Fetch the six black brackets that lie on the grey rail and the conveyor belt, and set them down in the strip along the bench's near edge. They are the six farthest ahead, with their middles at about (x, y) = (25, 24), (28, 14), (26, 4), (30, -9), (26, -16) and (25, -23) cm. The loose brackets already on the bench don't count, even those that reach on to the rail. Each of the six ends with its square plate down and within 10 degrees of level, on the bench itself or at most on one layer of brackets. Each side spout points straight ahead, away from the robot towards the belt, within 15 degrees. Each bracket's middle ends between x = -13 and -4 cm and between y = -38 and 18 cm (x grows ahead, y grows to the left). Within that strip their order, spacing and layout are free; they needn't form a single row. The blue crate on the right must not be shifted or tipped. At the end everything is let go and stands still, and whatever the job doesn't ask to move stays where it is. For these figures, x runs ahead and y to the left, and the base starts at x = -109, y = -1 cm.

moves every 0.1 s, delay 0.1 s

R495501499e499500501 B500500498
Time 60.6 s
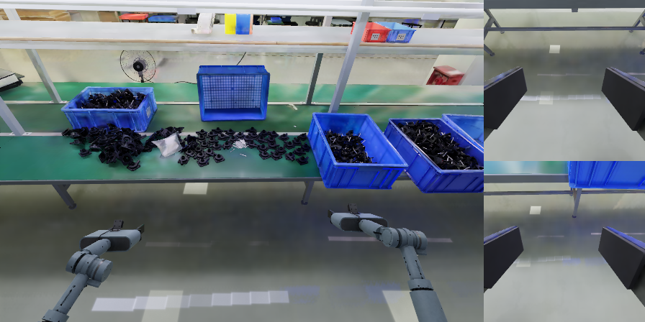C540 R604689391503567574600499497087e606650246 L394699378499567574600501500088e390652232 E500539

R480502496498500502500e494500502
R462506491494501504500e490501505
R448507487493501505500e486501507
R439506482492502504500e484501508
R434504477491503503500e481500510
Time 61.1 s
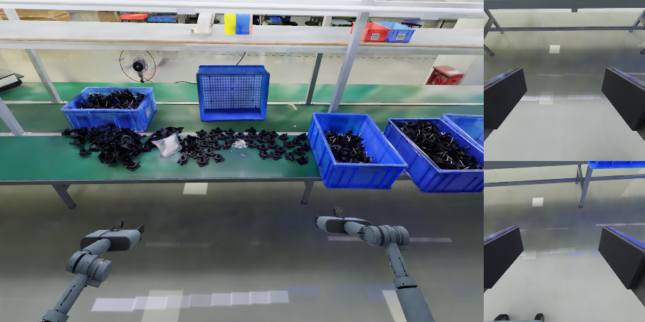C540 R584694384501576565600504495087e602650248 L395699378499567574600501500088e390652232 E500539

R434499475492504502500e480499511
R438496472493506501500e479499511
R444491471495508500500e479498511
R451488471497509499500e481498511
R458486473498509498500e482498510
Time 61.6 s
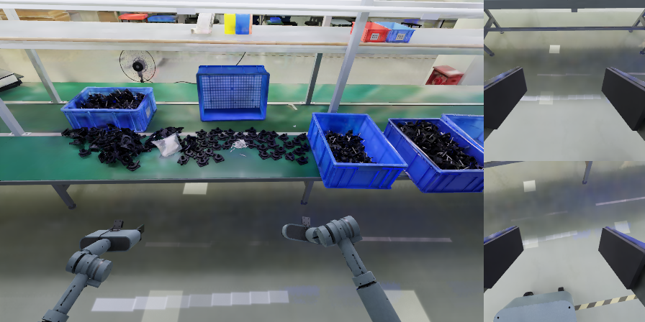C540 R554693368509584554598502481087e593649254 L394699378499567574600501500088e390652232 E500539

R467484478500509498500e483497509
R474485482502507499500e487498506
R481488486502506500500e491499503
R488492493502504500500e494499502
R494495498e497500501
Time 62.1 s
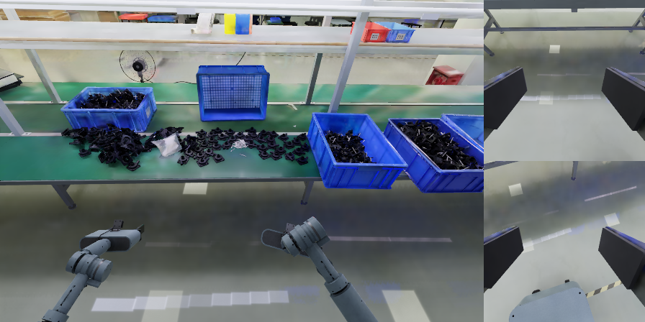C540 R544688359518583552595499469087e587648257 L394699378499567574600501500088e390652232 E500539

R496497500
R497498501
R498499500
R498498500
R498498500
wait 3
L510500499499501500500e503500502
L537500495496505500500e510501506
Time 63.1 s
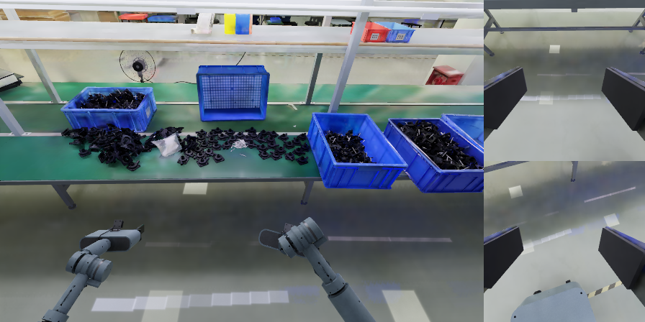C540 R542687359519583553595499468087e586648258 L395699378499567574600501500088e392652233 E500539

L568498490492509499500e519502511
L589492484490512499500e526502515
L598483478490514500500e530501517
L594476474491514501500e531500517
L580473474493513502500e529499515
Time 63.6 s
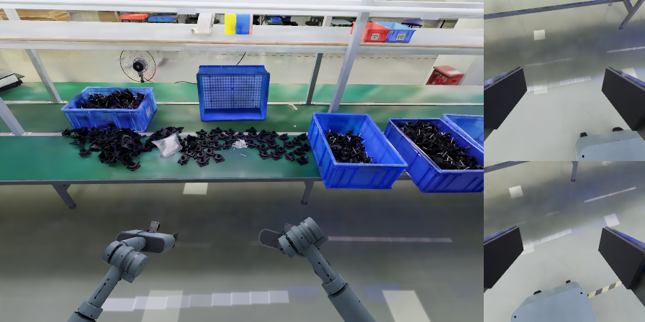C540 R542687359519583553595499468087e586648258 L439694366513580559598500478088e403653238 E500539

L561476477495510501500e524498512
L537483487498506500500e514499508
L514493495e506499504
L503498500
hold
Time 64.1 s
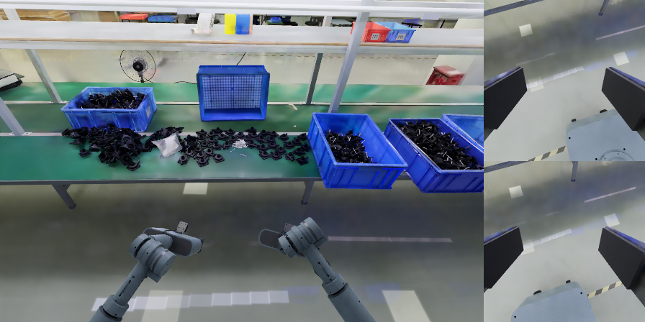C540 R542687359519583553595499468087e586648258 L457687360518583553595500469088e411652243 E500539

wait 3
B505500500
B510501500
B515501500
B518501500
B519502500
B519502500
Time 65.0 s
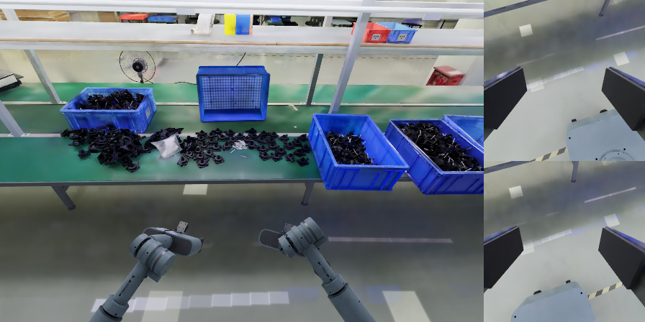C541 R544692361518583553595499469087e589653261 L459691361517583554595500470088e413657244 E500539

B519502500
B519502500
B519502500
B519502500
B519502500
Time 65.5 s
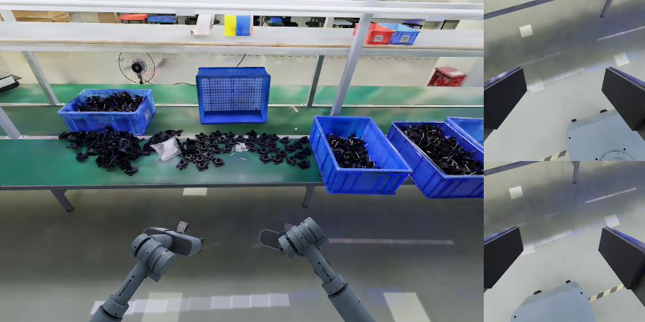C541 R545688361518583553595499469087e590650261 L460688362517583554595500470088e415654244 E500539

B519502500
B519502500
B519502500
B519502500
B519502500
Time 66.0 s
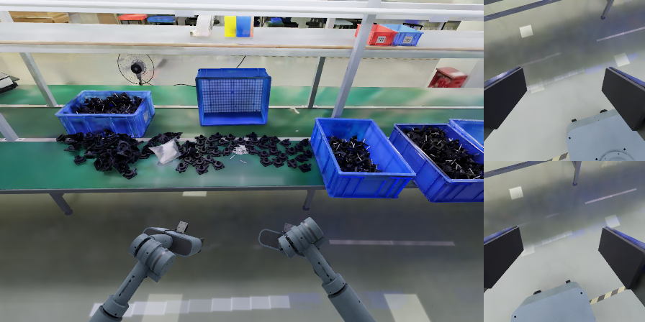C540 R544688363518583553595499470087e590650263 L459688363517583554596500471088e415654245 E500539

B519502500
B519502500
B519502500
B519502500
B519502500
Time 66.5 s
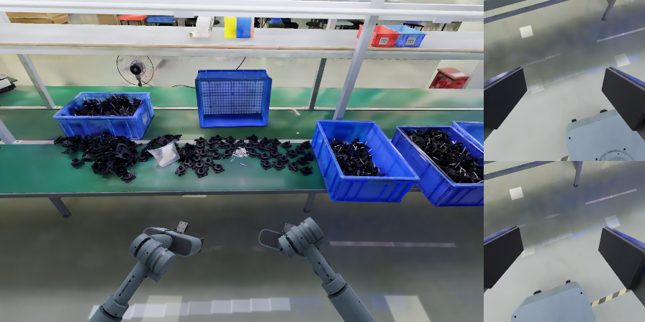C541 R544691362519583553595499468087e588652261 L459691364518583553595500468088e412656246 E500539

B519502500
B519502500
B519502500
B519502500
B519502500
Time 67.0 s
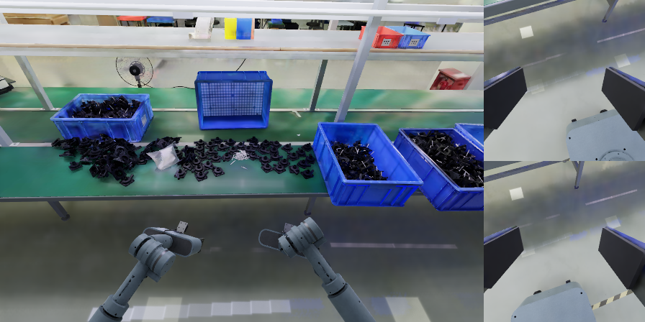C541 R539689358519583553595499469087e583651257 L454689359518583553595500469088e408655241 E500539

B519502500
B519502500
B519502500
B519502500
B519502500
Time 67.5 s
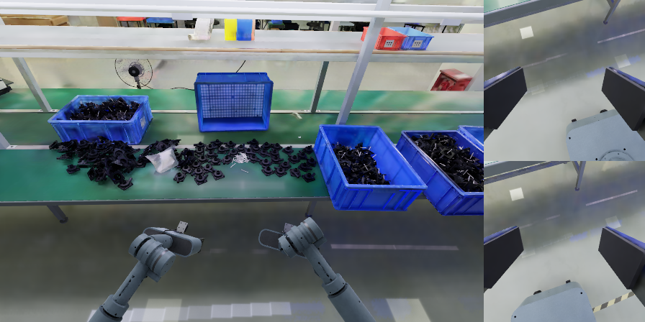C541 R545692361518583553595499469087e589654261 L459692362517583554595500469088e414658244 E500539

B519502500
B519502500
B519502500
B519502500
B519502500
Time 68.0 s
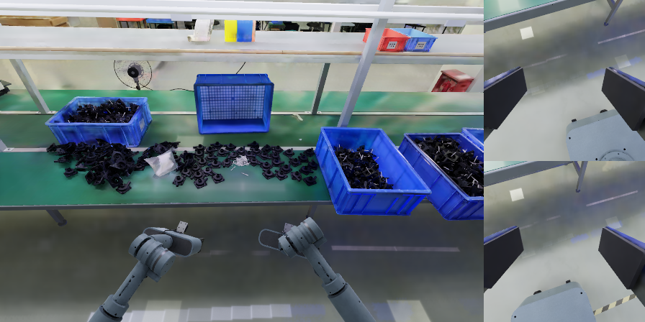C541 R543691361518583553595499469087e588653260 L458691361518583553595500469088e412656244 E500539

B519502500
B519502500
B519501500
B519501500
B519502500
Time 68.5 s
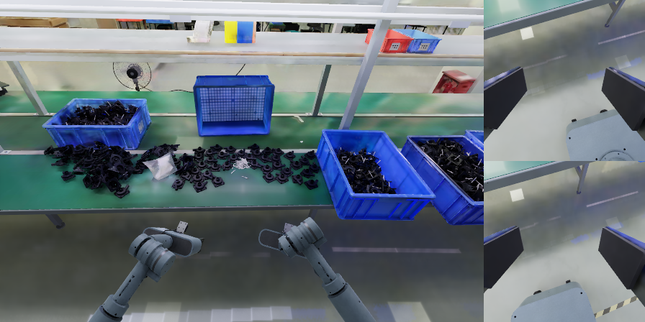C541 R546693360518583553595499469087e591655259 L461693360517583554595500469088e415659242 E500539

B519502500
B519502500
B519502500
B519502500
B519502500
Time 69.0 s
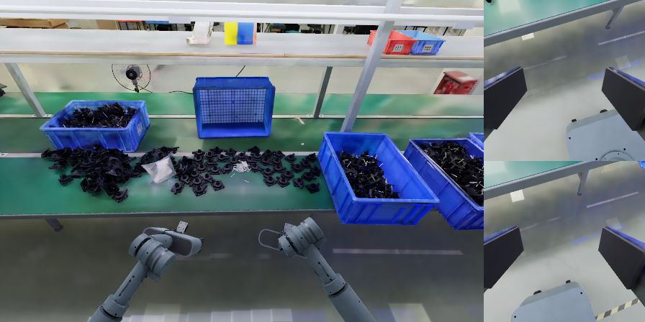C541 R542692362518583553595499470087e587653261 L456691361517583554595500470088e412657243 E500539

B519502500
B519502500
B519502500
B519502500
B519502500
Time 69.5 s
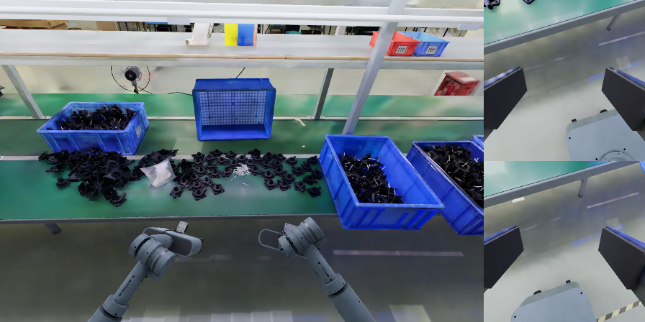C541 R542689362518583553595499469087e587651262 L457689363517583554595500470088e412655245 E500539

B519502500
B519502500
B519502500
B519502500
B519502500
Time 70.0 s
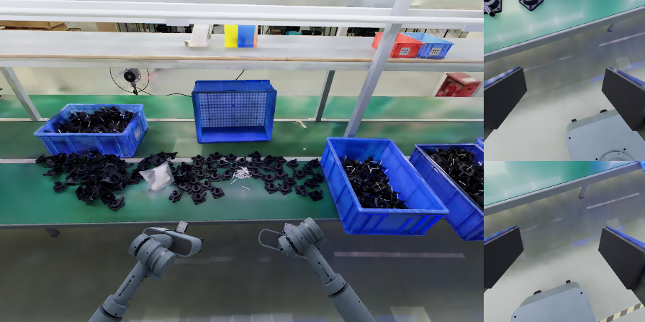C541 R545691362518583553595499469087e589652262 L459690363517583554595500470088e414656245 E500539

B519502500
B519502500
B519502500
B519502500
B519502500
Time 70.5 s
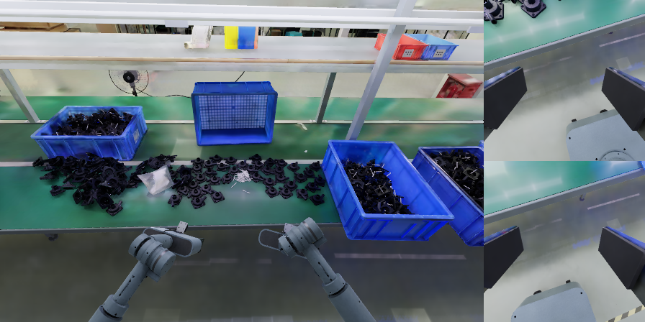C541 R543692359518583553595499469087e588653258 L458692360518583553595500469088e412657242 E500539

B519502500
B519502500
B519502500
B519502500
B519502500
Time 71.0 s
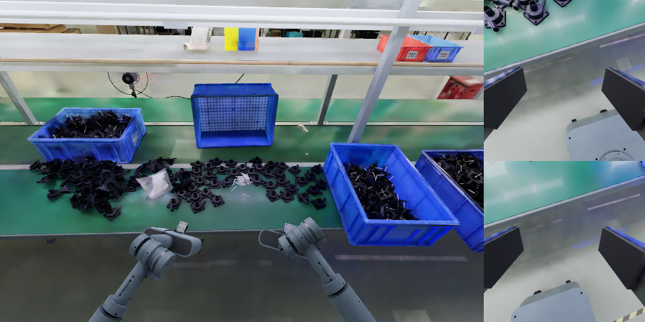C541 R543690361519583553595499468087e587652260 L458690363518583553595500468088e411655246 E500539

B519502500
B519502500
B519502500
B519502500
B519502500
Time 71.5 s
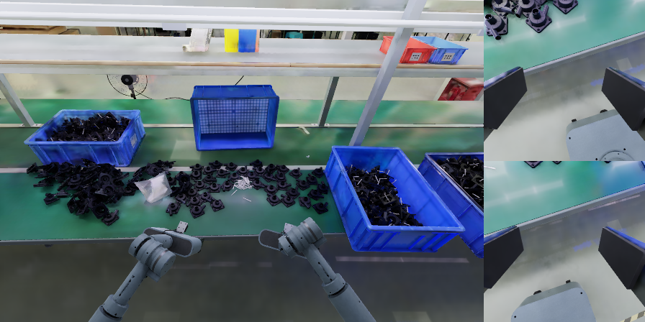C541 R541689358518583553595499469087e586651257 L456689359517583554595500469088e410654241 E500539

B519502500
B519502500
B519502500
B519502500
B519502500
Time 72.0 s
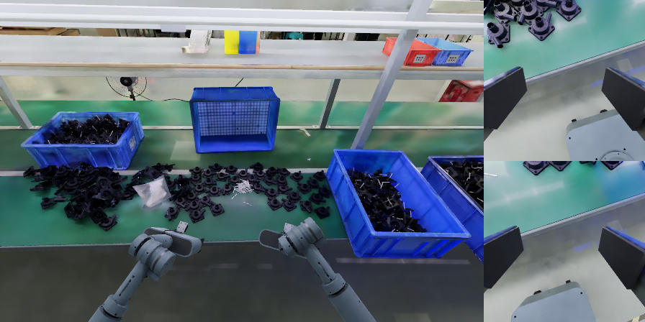C541 R545687359518583553595499469087e589649258 L459687360517583554595500469088e414653242 E500539

B519502500
B519502500
B519502500
B519502500
B519502500
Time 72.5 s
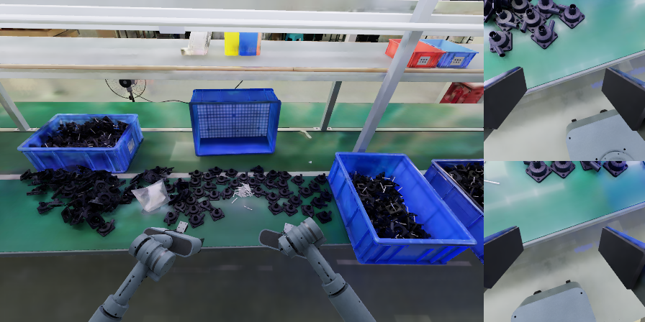C540 R541691366518583553595499469087e586652265 L456690367517583554595500469088e410656249 E500539

B519502500
B519502500
B519502500
B519502500
B519502500
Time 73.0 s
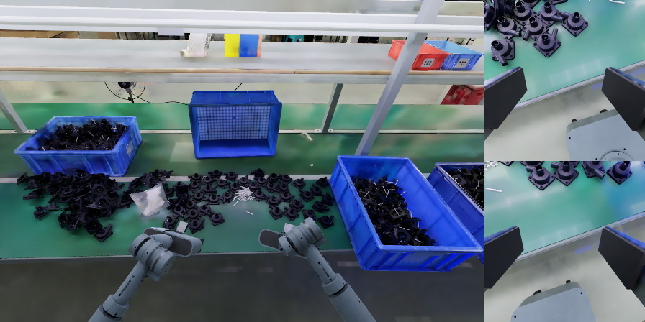C541 R541690359519583553595499468087e584652258 L455690361518583553595500468088e408656244 E500539

B519501500
B519501500
B519502500
B520502500
B520502500
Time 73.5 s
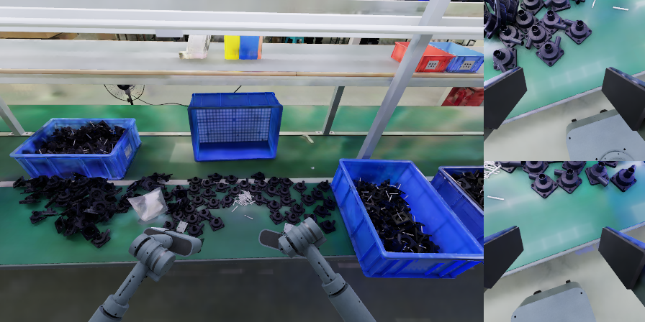C541 R543694357518583553595499469087e588655256 L457693357517583554595500470088e412659240 E500539

B520502500
B519502500
B519502500
B519502500
B519502500
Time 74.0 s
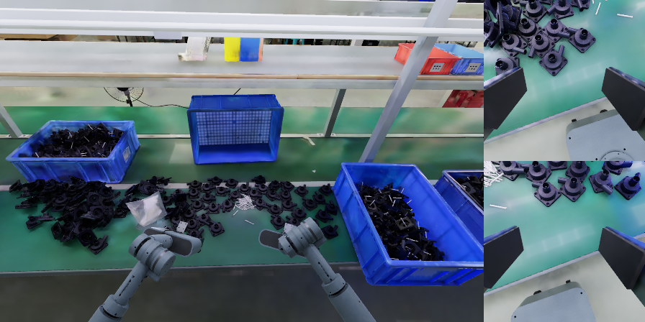C540 R542689368518583553595499469087e587650267 L457688368517583554595500469088e411654251 E500539

B519502500
B519502500
B519502500
B519502500
B519502500
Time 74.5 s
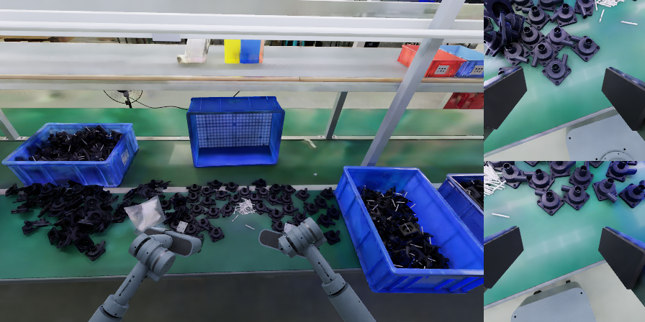C541 R543693361519583553595499468087e587655260 L457693362518583553595500469088e411658244 E500539

B519502500
B519502500
B519502500
B519502500
B519502500
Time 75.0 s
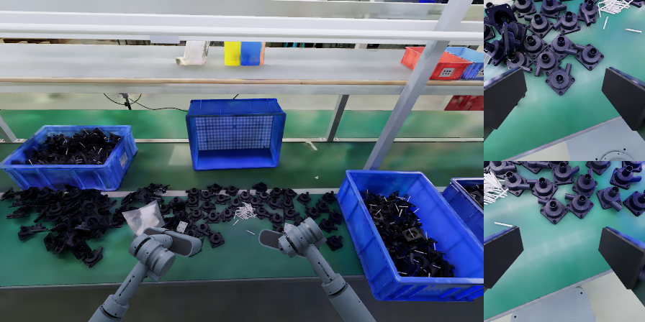C540 R543689362518583553595499469087e587650262 L457688363517583554595500469088e412654245 E500539

B519502500
B519502500
B519502500
B519502500
B519502500
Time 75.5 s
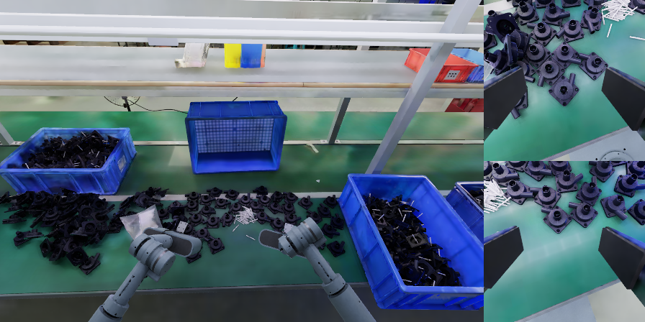C540 R542689363518583553595499469087e587650262 L457688364517583554595500469088e411654246 E500539

B519502500
B519502500
B519502500
B519502500
B519502500
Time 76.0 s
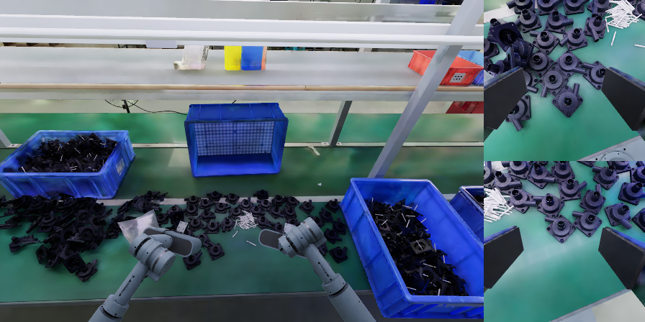C541 R547688358518583553595499469087e592650258 L461688359517583554595500470088e416654241 E500539

B519502500
B519502500
B519502500
B519502500
B519502500
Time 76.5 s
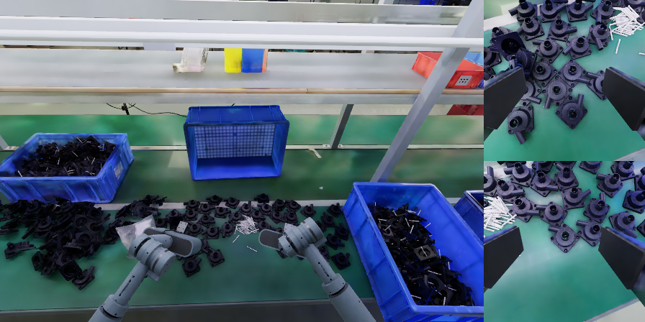C541 R543692359519583553595499468087e587654258 L458692360518583553595500468088e411658243 E500539

B519502500
B519502500
B519502500
B519502500
B519502500
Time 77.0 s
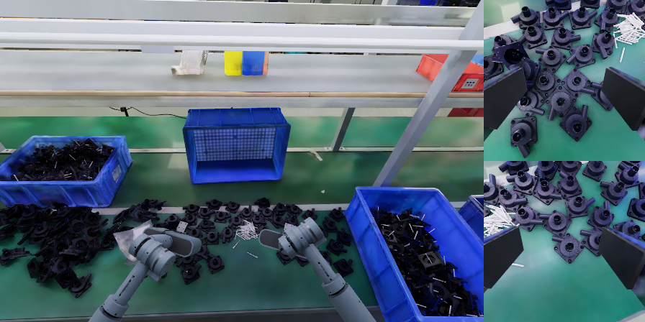C541 R541688363518583553595499469087e586649262 L456687364517583554595500469088e410653246 E500539

B519502500
B519502500
B519502500
B519502500
B519502500
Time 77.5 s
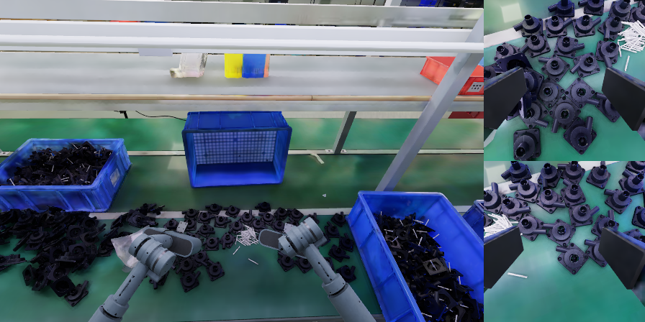C541 R543690362518583553595499469087e588652262 L457690363517583554595500469088e412656245 E500539

B519501500
B519501500
B519502500
B519502500
B519502500
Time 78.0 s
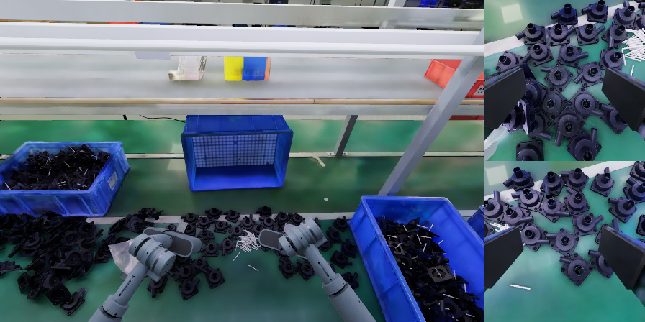C541 R546690366518583553595499469087e590652265 L460690367517583554595500469088e415656249 E500539

B519502500
B519502500
B519502500
B519502500
B519502500
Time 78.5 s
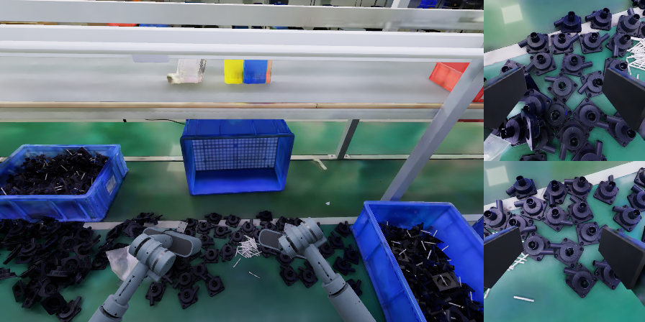C540 R546691363519583553595499469087e591652262 L461691363518583553595500469088e415656246 E500539

B519502500
B519502500
B519502500
B519502500
B519502500
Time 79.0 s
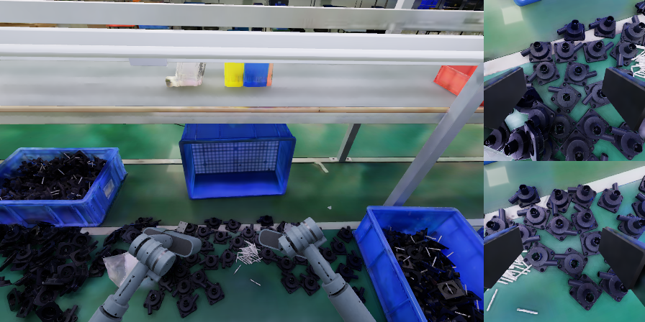C540 R541689363518583553595499469087e586650262 L456689363517583554595500469088e410654245 E500539

B519502500
B519502500
B519502500
B519502500
B519502500
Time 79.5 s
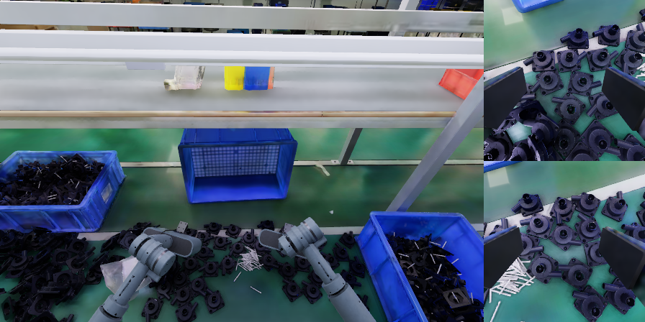C541 R543689363518583553595499469087e588650263 L458688364517583554595500470088e413654246 E500539

B519502500
B514501500
B509501500
hold
hold
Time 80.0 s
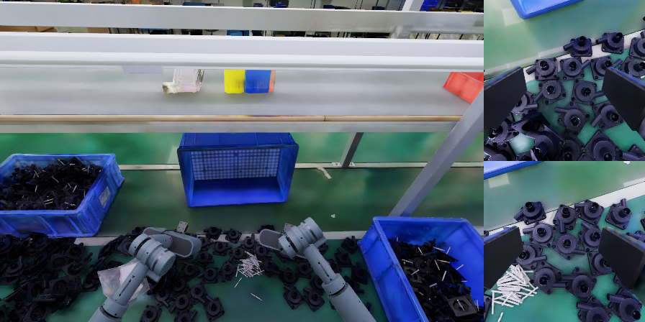C540 R543687364518583553595499469087e588648264 L458686364517583554595500470088e413652247 E500539

hold
hold
L499505504498501502500e501499508
L494516515493503504500e502495528
L489523526488505506500e503489548
L487522531485506506500e504483561
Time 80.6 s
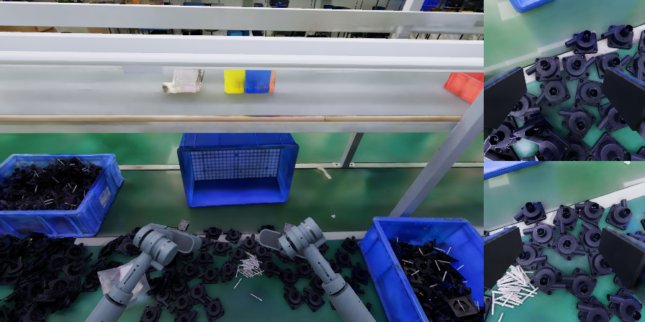C540 R543687364518583553595499469087e588648264 L455693369514589543594502465088e413649257 E500539

L488513532484506503500e505478563
L491506525486505501500e505477553
L496499516492503500500e503484533
L498497508e501493513
L500498502
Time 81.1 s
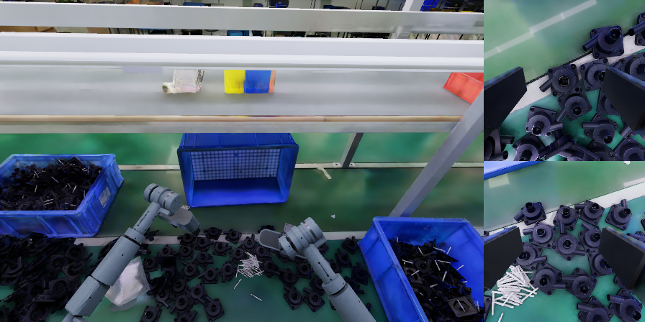C540 R543687364518583553595499469087e588648264 L451696380514596524591497458088e415641279 E500539

hold
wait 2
R496502502499499501500e500499505
R486506508497497501500e500495516
R476511514495496502500e498489530
R472513520494496502500e498483542
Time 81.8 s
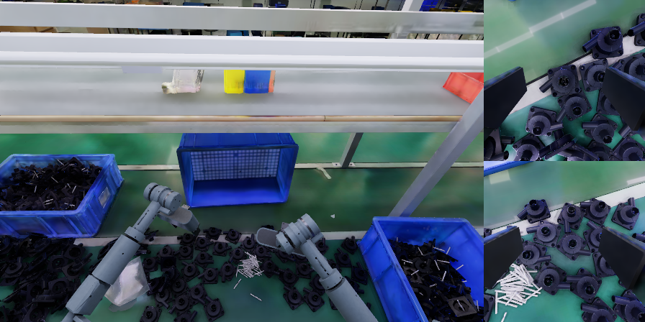C540 R538690367514585550596500472087e588645272 L451696380514596524591497458088e415641280 E500539

R474513525492497502500e498476550
R481510529491499501500e497469554
R492506532492502500500e497464554
R501499536493505500500e498461552
R508493534493507500500e498461545
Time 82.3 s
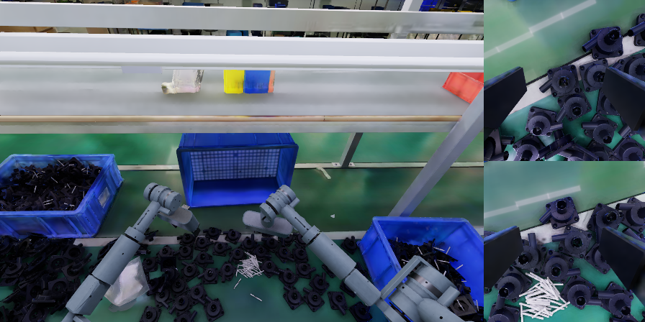C540 R529695381512593535596498471087e587631296 L451696380514596524591497458088e415641280 E500539

R513488533495507500500e499464537
R512488527498506500500e499472526
R509491517499504500500e500483515
R504496507e499493506
R501499502
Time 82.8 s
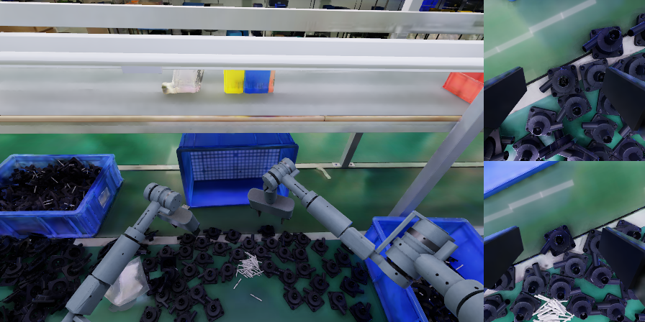C540 R534691393515595529593497463087e586617310 L451696380514596524591497458088e415641280 E500539

hold
hold
hold
R499505500500500499462 L500504500499500500462
R498510500500500499462 L499508500499500500462
R498512499500500499479 L499508499499500500480e485499505
